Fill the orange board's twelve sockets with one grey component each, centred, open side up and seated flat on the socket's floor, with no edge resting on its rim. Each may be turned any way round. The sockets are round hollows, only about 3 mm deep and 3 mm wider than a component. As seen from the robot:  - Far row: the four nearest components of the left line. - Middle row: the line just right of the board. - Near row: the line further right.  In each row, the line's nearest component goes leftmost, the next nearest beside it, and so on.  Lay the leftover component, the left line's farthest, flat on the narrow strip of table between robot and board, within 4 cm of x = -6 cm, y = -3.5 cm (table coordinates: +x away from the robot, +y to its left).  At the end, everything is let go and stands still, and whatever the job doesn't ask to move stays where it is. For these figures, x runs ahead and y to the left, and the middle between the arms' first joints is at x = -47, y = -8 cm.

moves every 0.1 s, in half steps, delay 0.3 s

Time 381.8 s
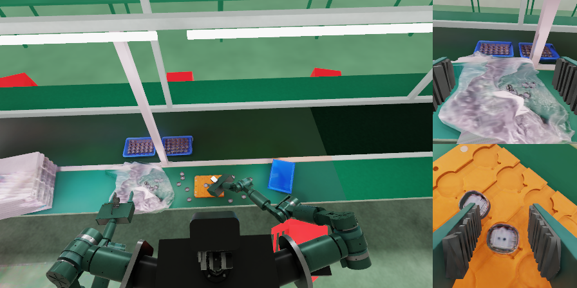C555 R493855420453576545569500572038e578772341 L383792378497536593600496505080e388773237

R545480517500508500500
R576486529500514500500
R596496536498518499500
R604500542498522499500
R598504540500520500500
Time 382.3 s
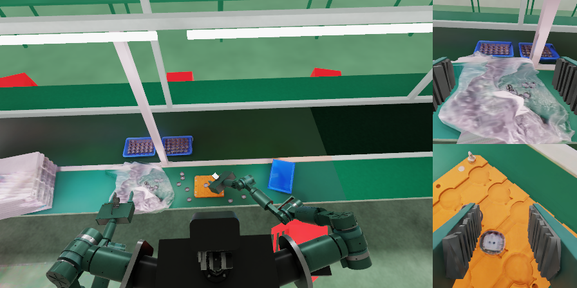C555 R500848424454574548573501569038e583775340 L383792378497536593600496505080e388773237

R587508534500518500500
R565510527500512500500
R544512521
R525514517501504498500
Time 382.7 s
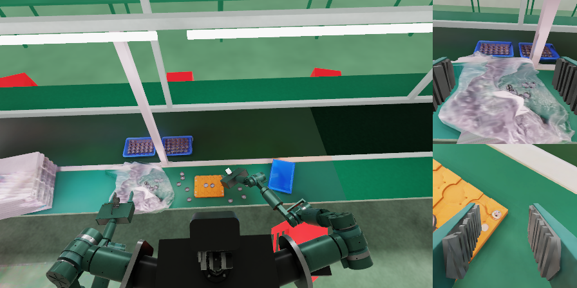C555 R520849433462575554582501557038e593779338 L383792378497536593600496505080e388773237

R511514511500506497500
R502510504
R498506503
R499504502
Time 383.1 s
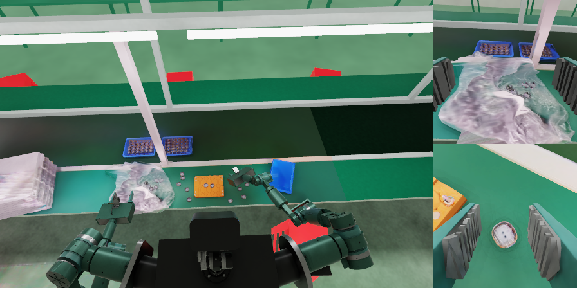C555 R528853436465576555585500553038e596779339 L383792378497536593600496505080e388773237

hold
hold
hold
R500508503
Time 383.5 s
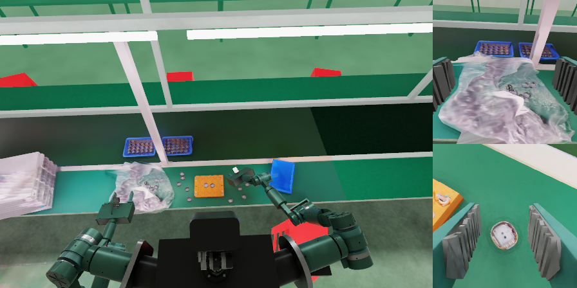C555 R528854436466576555585500553038e595778340 L383792378497536593600496505080e388773237

R498516506
R496516505
R496514502
R500512500
R500510500
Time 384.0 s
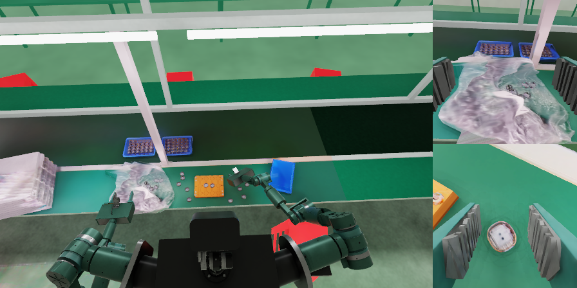C555 R528856437466576555585500553038e594778341 L383792378497536593600496505080e388773237

R500506500
hold
hold
hold
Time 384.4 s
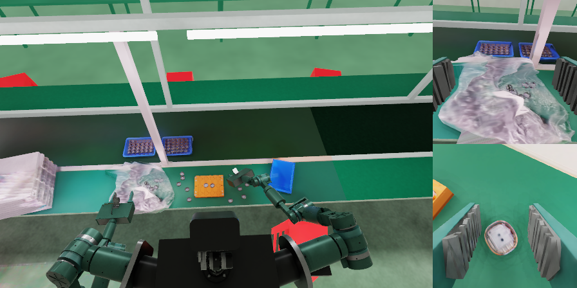C555 R528858437466576555585500553038e593777341 L383792378497536593600496505080e388773237

R500500500500502500463
R500500500500502500463
R498500499500500500473
R502500501500500500474
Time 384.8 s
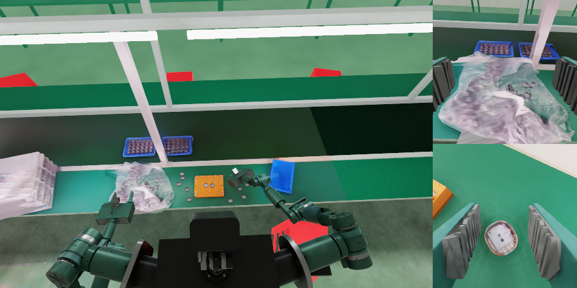C555 R528858437466576556585500552028e593777341 L383792378497536593600496505080e388773237

R500500500500500500474
R500500500500500500474
R498484499
R497468498
R468462476502490501490
R440462454502480501490
R424476441503474502490
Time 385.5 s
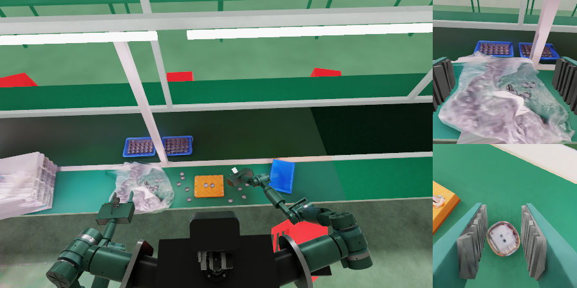C555 R526853438465575556585500553027e593778340 L383792378497536593600496505080e388773237

R417490438503470502490
R431502449500478503490
R447506464500488503490
R466508479502494501490
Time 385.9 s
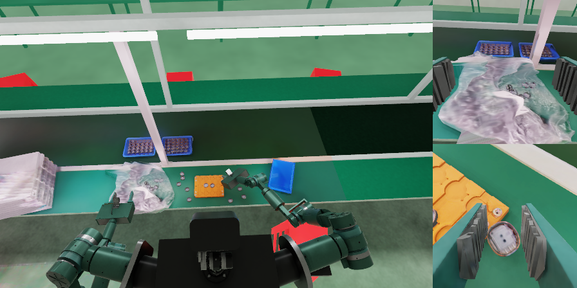C555 R512849426455574550574499567027e593779338 L383792378497536593600496505080e388773237

R480508490
R488508496
R493506499
R497504500
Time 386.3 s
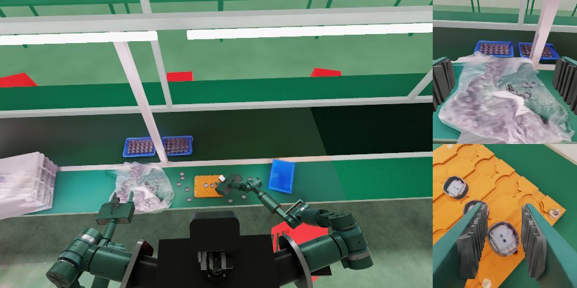C555 R504851420451574547570501571027e590779337 L383792378497536593600496505080e388773237

R499504502498500499490
R499504502
R499502502500500497490
hold
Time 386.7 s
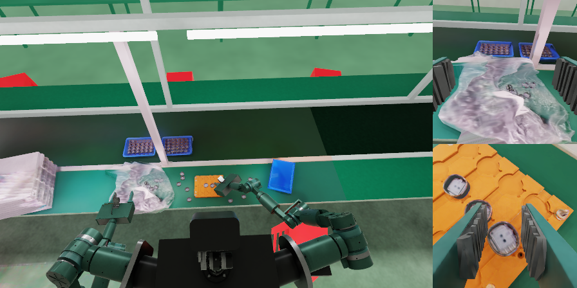C555 R503852420452574547570501571027e589778337 L383792378497536593600496505080e388773237

hold
hold
hold
R500506500
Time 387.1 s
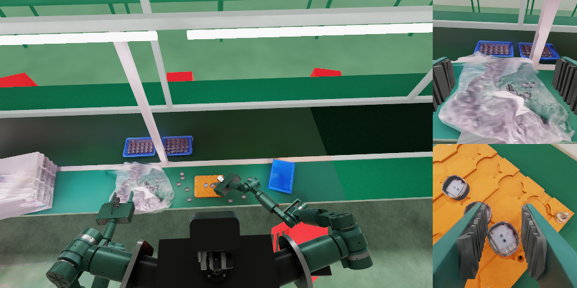C555 R502852420452574547570499572027e588778337 L383792378497536593600496505080e388773237

R499512502
R500512500498502499490
R500508500
R500506500
R499506502
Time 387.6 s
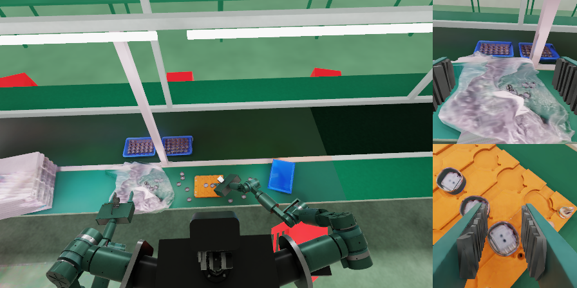C555 R503855420453575547570500571027e587777338 L383792378497536593600496505080e388773237

hold
hold
hold
hold
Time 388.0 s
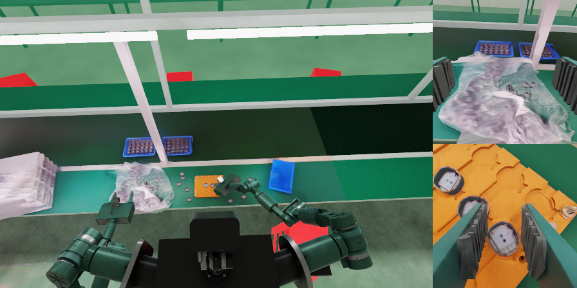C555 R503855421453575547571500571027e586777338 L383792378497536593600496505080e388773237

R500500500498500499514
R501500498498500499511
R501500498500500500507
hold
hold
